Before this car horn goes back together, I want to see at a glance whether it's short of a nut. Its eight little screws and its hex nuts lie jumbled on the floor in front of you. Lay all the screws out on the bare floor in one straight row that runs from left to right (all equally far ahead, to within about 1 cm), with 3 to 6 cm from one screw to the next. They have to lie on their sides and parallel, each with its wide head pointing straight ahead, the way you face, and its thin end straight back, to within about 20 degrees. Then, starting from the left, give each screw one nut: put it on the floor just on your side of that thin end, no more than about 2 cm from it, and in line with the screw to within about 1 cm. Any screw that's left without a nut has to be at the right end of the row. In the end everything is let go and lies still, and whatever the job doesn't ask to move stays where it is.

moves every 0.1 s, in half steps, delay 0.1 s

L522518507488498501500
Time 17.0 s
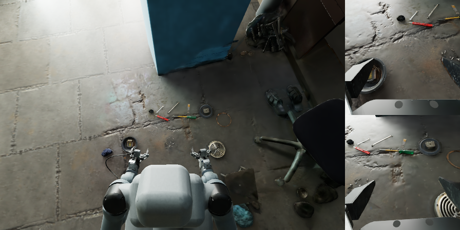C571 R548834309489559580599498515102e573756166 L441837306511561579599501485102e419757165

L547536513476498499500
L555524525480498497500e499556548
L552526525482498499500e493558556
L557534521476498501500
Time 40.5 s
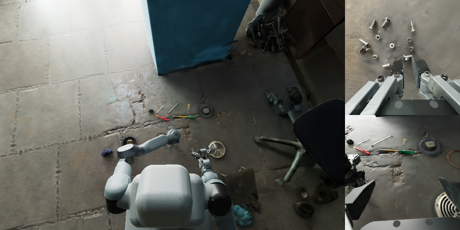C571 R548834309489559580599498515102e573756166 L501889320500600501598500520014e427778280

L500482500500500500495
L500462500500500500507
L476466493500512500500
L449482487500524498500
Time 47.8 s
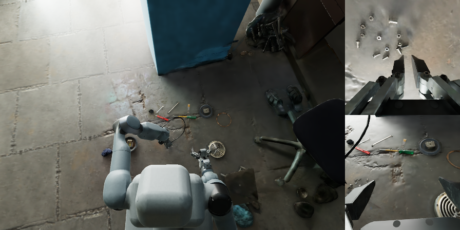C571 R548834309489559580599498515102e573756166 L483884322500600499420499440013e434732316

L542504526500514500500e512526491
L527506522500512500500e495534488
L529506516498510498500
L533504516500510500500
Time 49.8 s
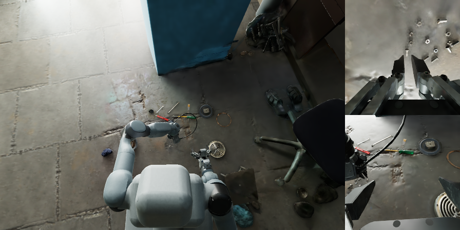C571 R548834309489559580599498515102e573756166 L500885332500600499408500460013e441745311

L498512506
L500514502e489530485
L500516500e485534481
L500516496
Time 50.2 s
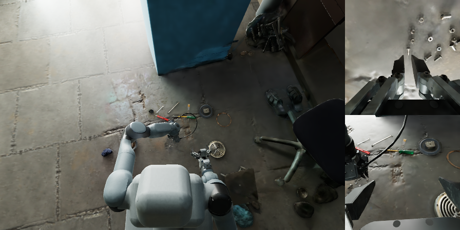C571 R548834309489559580599498515102e573756166 L500887333500600500408500461013e441747310

L498512500
L498506502
Le494510494
Le494508494
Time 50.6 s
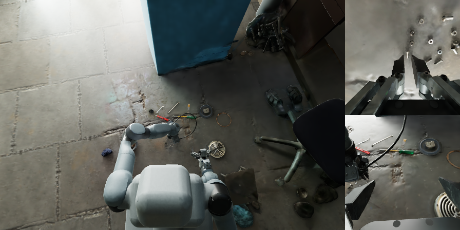C571 R548834309489559580599498515102e573756166 L500889333500600499408500460013e440750308

hold
hold
hold
L498500500500500500495
L498502500500500500495
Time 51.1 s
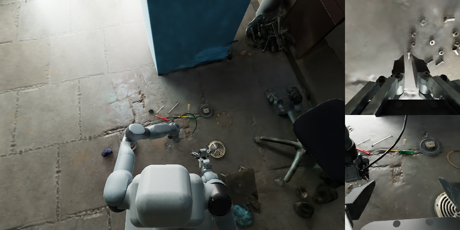C571 R548834309489559580599498515102e573756166 L500889333501600499408500460012e440751307

L498502500500500500495
L500500500500500500495e496508494
Le496508494
hold
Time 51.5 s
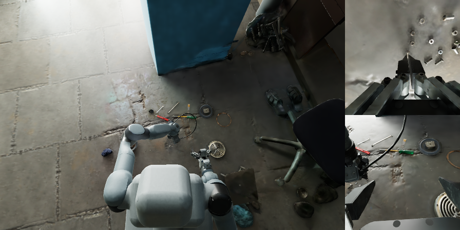C571 R548834309489559580599498515102e573756166 L500890333500600499408500460003e439752307

hold
hold
L500480500500500500507
L500460500
L479464487502488500500
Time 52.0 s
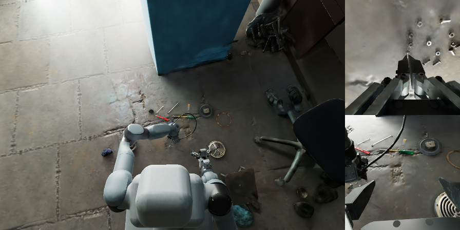C571 R548834309489559580599498515102e573756166 L499888332500600499408500460003e437752307

L456480468502476500500e423508486
L451494457498476500500e423520476
L459496452498474498500
L459494454500472498500
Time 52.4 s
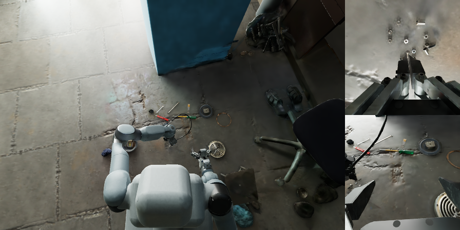C571 R548834309489559580599498515102e573756166 L490884327499600500416499446003e424751305

L455496456500476498500
L457498456500476498500
L455498454500472498500
L456502458498474498500
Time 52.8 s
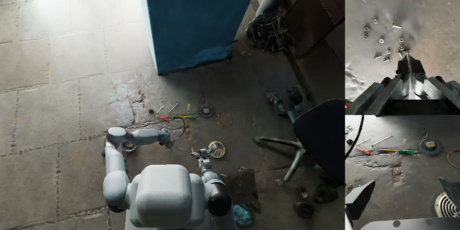C571 R548834309489559580599498515102e573756166 L481884319500600500428500431003e412752301

L456502458498474498500
L454504459500472498500e439518451
L454504459500474500500e445518449
L464506464500478500500
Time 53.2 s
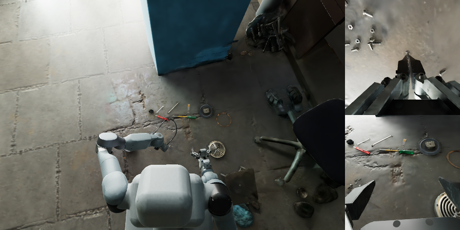C571 R548834309489559580599498515102e573756166 L470885311500600500443500418003e401754293

L472502474500482498500
L471504476500484498500
L475504481500486500500
L483502483500488500500
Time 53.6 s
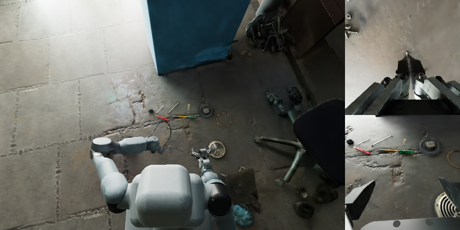C571 R548834309489559580599498515102e573756166 L463886305500600500454500411003e394756287

L487500491500490500500
L492500494e487510479
L498500500502452500500e482574391
L500500500502408498500
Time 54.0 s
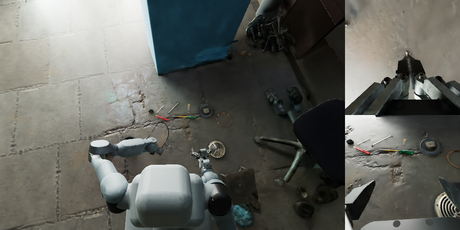C571 R548834309489559580599498515102e573756166 L461886304500600500461500408003e393760280

L495502488498376496500e659716130
L473504487496348498500e777690124
L428514474490318503500e881638146
L370536441475312487500e837580188
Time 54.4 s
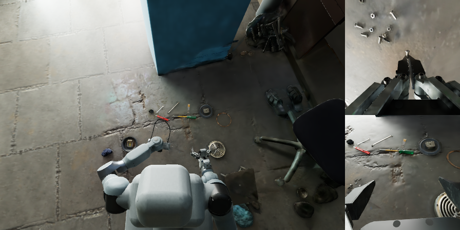C571 R548834309489559580599498515102e573756166 L479880313508599509494510401003e407783249

L342558397469368512500e754538277
L332576367463406520500e671508344
L401560379471450512500e587494417
L463522456493458480500
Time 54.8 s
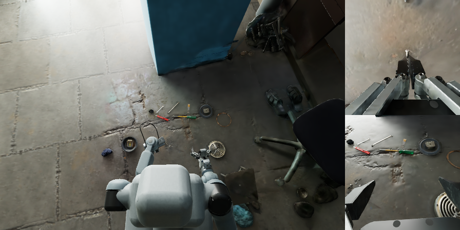C571 R548834309489559580599498515102e573756166 L463885306501600502551502414003e441793219

L486500503505470480500
L474502497502486498500
hold
hold
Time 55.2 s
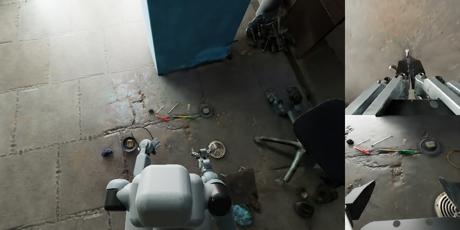C571 R548834309489559580599498515102e573756166 L460886303509600503564497423003e444792214

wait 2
L498500498498514506500
L500500498499530510500
L502498502499538512500
L502498502497536512500
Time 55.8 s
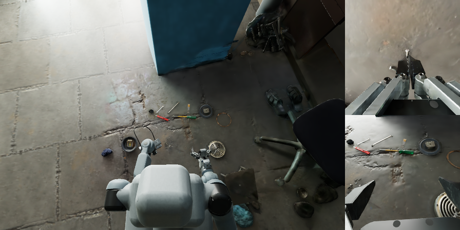C571 R548834309489559580599498515102e573756166 L461886303505600501553499415003e440792216

L502500502498556508500
L500500504500578504500e410496535
L494502500500584502500e392490542
L494500504500584502500
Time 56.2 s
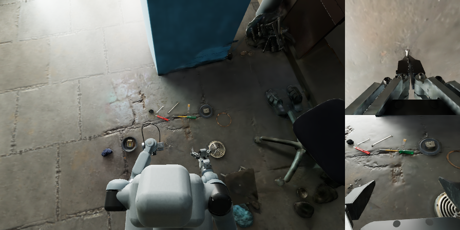C571 R548834309489559580599498515102e573756166 L461886302501600500511500401003e429792221

L496500502500584502500
L498498502500584500500e423480550
L496500502502548500500e446484535
L492498508502514502500
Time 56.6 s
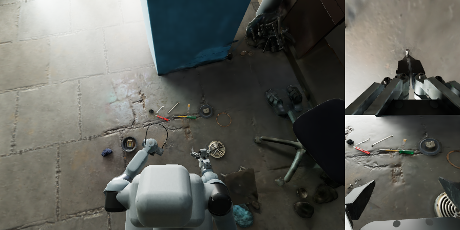C571 R548834309489559580599498515102e573756166 L461886302501600499457500410003e414789229

hold
L498498504
hold
hold
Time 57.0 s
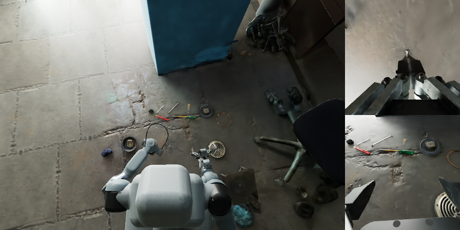C571 R548834309489559580599498515102e573756166 L461886303501600500454500411003e411788232

Le477492519
Le456482539
L492500504e449476549
Le451474553
Le449468559
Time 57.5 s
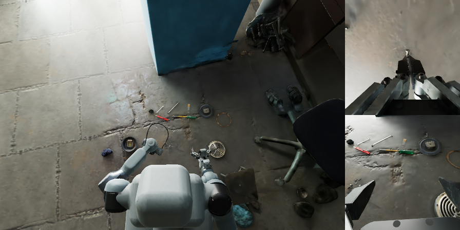C571 R548834309489559580599498515102e573756166 L461886303501600500453500411003e405786238

L494502496e446462565
L490502497e448458571
L488502495e450456573
L486502495e454452577
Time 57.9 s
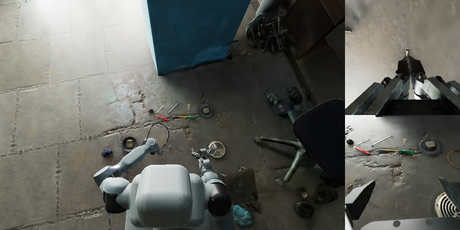C571 R548834309489559580599498515102e573756166 L462886304502600500453501412003e398781247

L486502495e458450578
L486502495e464448580
L484502495e471444582
L482504495e475442582
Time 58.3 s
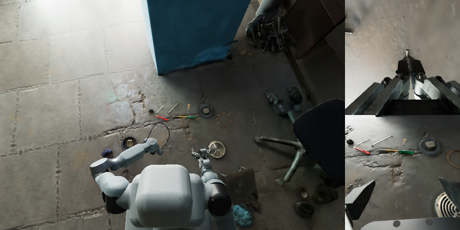C571 R548834309489559580599498515102e573756166 L463886303502600500453501412003e393774259

L480502497e483442583
L480502497e489440583
L480502499e495438582
L480502499e501438582
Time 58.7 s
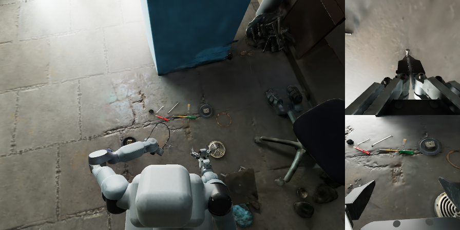C571 R548834309489559580599498515102e573756166 L463886303502600500453501412003e390766271

L478502501e507438582
L480502501e513438581
L482502503e521438581
L478502503e524436579
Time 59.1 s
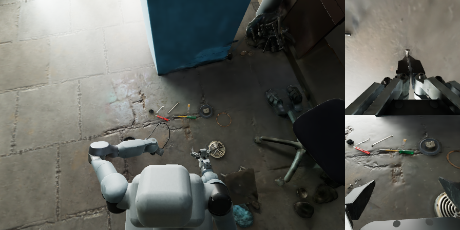C571 R548834309489559580599498515102e573756166 L463886302502600499453500412003e392757283

L478500505e530436576
L478500505e536436574
L480500507e542438572
L480500507e548438569
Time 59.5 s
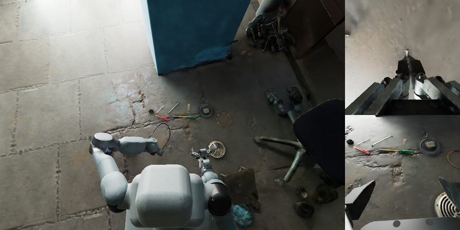C571 R548834309489559580599498515102e573756166 L463886302502600499453500412003e397749294

L480500507e554438567
L480500509e558440563
L480498509e563442559
L483498511e567444556
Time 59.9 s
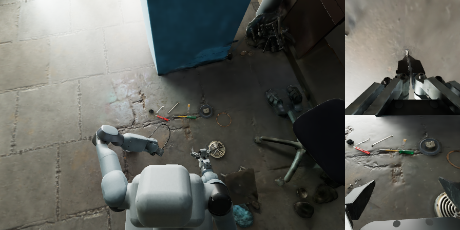C571 R548834309489559580599498515102e573756166 L463886302502600499453500412003e404741304

L483498511e573446552
L485500511e579448548
L485498513e581452544
L487498513e584454537
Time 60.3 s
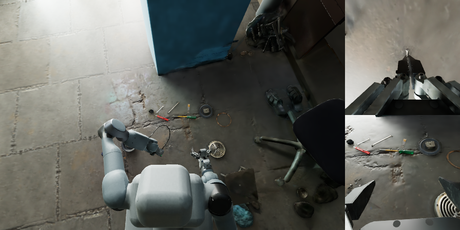C571 R548834309489559580599498515102e573756166 L462886301501600498453499412003e415734311

L489498513e588456533
L489498513e592460529
L489498515e594462525
L491498515e597464519
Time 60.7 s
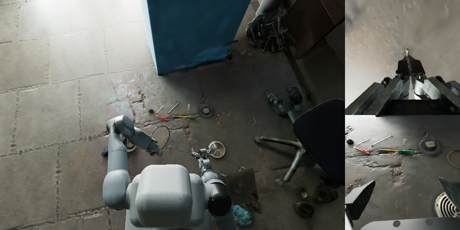C571 R548834309489559580599498515102e573756166 L462886301501600498453499412003e428728316

L493498512e599468514
L493498514e591474509
L493496512
L497496512
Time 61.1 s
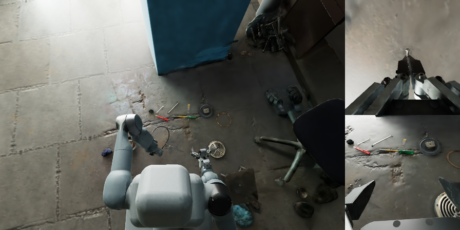C571 R548834309489559580599498515102e573756166 L461886302500600499453499412003e440724318

L500498506
hold
hold
hold
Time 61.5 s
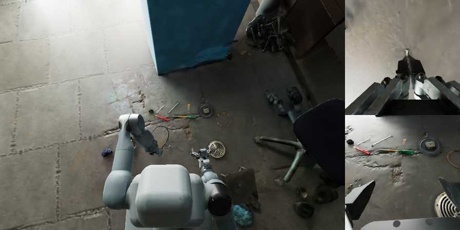C571 R548834309489559580599498515102e573756166 L461886303500600500453500412003e443723318

hold
hold
L500500500500456500500
L500500500500412500500
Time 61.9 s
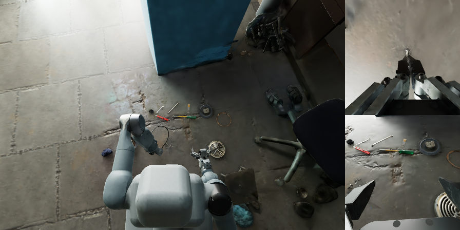C571 R548834309489559580599498515102e573756166 L460886303500600500459500409003e441723318

L502502498500398500500e365544478
L510502495500398498500e368552465
L512502495500394496500
L512500497500396498500
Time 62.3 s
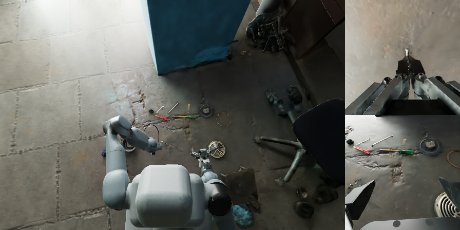C571 R548834309489559580599498515102e573756166 L460886303499600501531501405003e420730313

L508500496500398498500
L508502498500398498500
L506502496500396498500
L508502498500396498500
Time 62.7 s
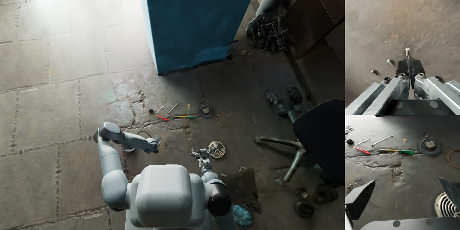C571 R548834309489559580599498515102e573756166 L460886303499600500588501452003e405738305

L504502496500424498500
L504502498500452498500
L502506498500476500500
L502512498500494500500
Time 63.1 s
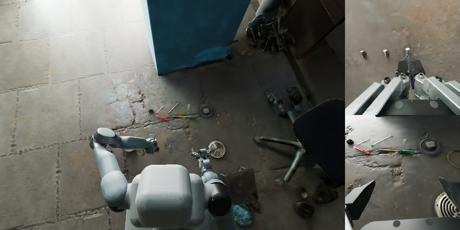C571 R548834309489559580599498515102e573756166 L461886303500600501600500499003e399744299

L500516498
L502518498
L500514498
L500508496
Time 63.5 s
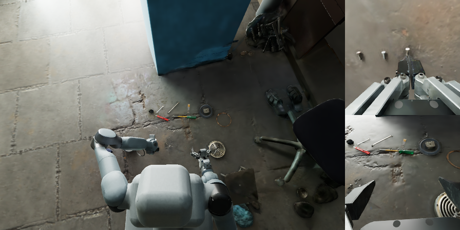C571 R548834309489559580599498515102e573756166 L461889303500600501600500500003e400746298

L500504498
L500502496
hold
hold
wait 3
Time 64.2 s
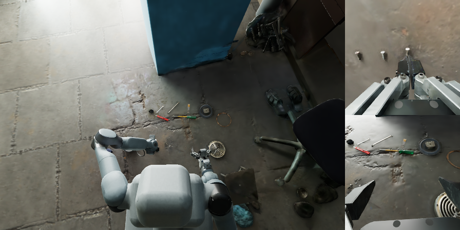C571 R548834309489559580599498515102e573756166 L461889303500600501600500500003e400746298

hold
L500500494
L499500490
L500500492
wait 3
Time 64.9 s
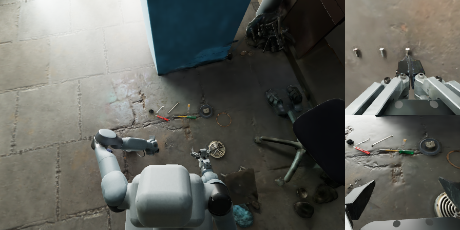C571 R548834309489559580599498515102e573756166 L461889302500600500600500500003e400747298

L498498500500500500514
L500498500500500500510
L500482502500500500507
L500468502
L521472525500510500500
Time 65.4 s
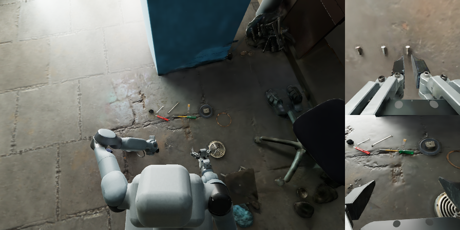C571 R548834309489559580599498515102e573756166 L461887301500600500600500500013e400746298

L545482546500520498500
L547488553502522498500
L541492560502522500500
L545496560500524500500
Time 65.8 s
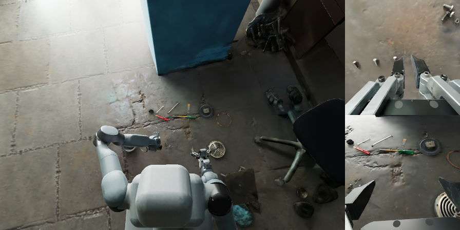C571 R548834309489559580599498515102e573756166 L468884308500600499599500487013e405743303

L543496556502520500500
L537498558502520500500
L541502556502522500500
L539502556502520500500
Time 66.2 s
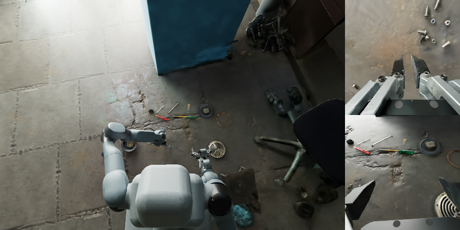C571 R548834309489559580599498515102e573756166 L477884318500600499596499471013e414743307

L520502533500512500500
L512502529502508502500
L515504525502510502500
L523502525500512500500
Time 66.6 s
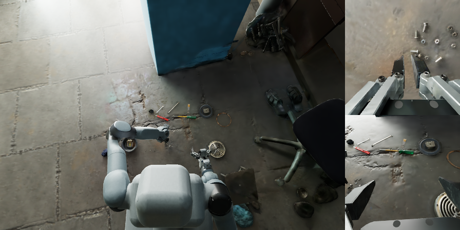C571 R548834309489559580599498515102e573756166 L481885324500600500592500462013e421743309

L515502523500508500500
L509502522502506500500
L511500517
L511500513500506500500
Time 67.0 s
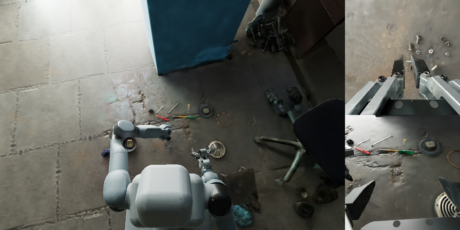C571 R548834309489559580599498515102e573756166 L485885328500600500590500456013e425743310

L511500513500506500500
L509500516500506500500
L507500514
L502500508
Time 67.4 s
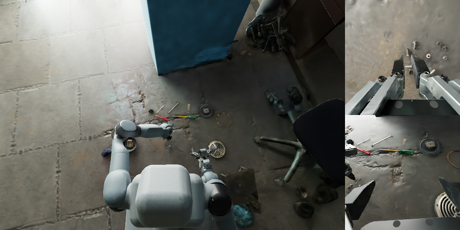C571 R548834309489559580599498515102e573756166 L486885330500600500588500453013e428743311

L502498504
hold
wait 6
L500504498500484500500
L500508496500468500500
